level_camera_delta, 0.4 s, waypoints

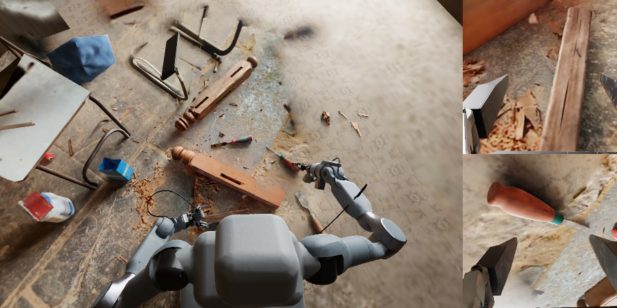R 384 1371 439, -32 84 44, -93 -36 1, 70. L -113 1379 160, 70 64 31, 40 1 -92, 83. Camera 1506, 0 94 35, 100 0 0

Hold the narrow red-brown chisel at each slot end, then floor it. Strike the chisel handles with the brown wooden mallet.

R507523517513432470499 L545527489500520497501
